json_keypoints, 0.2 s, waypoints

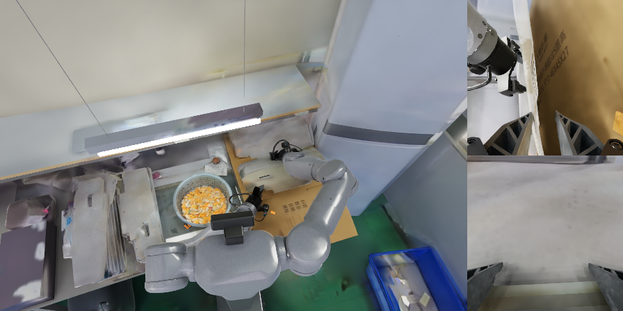R 609 -291 24, 73 6 -68, 9 -100 0, 82. L 397 -158 57, 78 -52 -34, -32 13 -94, 21. Camera -184 7 1273, 54 -4 -84, -11 -99 -3
{"right": {"points": [521.2, -299.2, 104.6, 604.7, -240.8, 23.3, 614.0, -342.1, 23.7]}, "left": {"points": [302.7, -95.3, 98.0, 390.1, -155.0, 37.8, 403.4, -160.2, 76.2]}}

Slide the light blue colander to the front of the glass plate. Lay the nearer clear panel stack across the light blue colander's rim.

{"right": {"points": [512.9, -301.8, 109.1, 594.4, -243.4, 25.9, 604.6, -344.7, 27.0]}, "left": {"points": [302.8, -93.7, 101.9, 394.7, -155.7, 54.8, 401.0, -157.5, 73.7]}}
